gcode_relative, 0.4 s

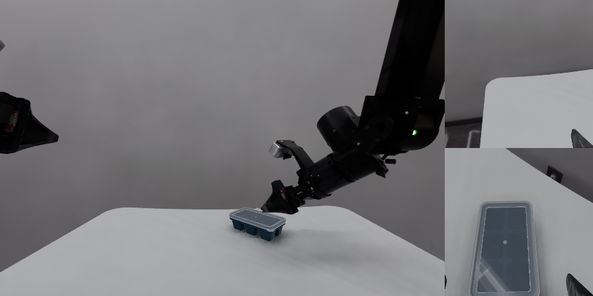R 384 -122 73, 58 58 -57, 71 -70 0, 88. L 240 265 214, 97 -14 -22, -16 -98 -8, 88. Camera -36 -7 202, 100 0 -3, 0 -100 -1

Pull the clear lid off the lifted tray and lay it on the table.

T1 G91 G1 X9.1 Y11.8 Z-10.0 A0.1 B0.0 C0.2 S88.0
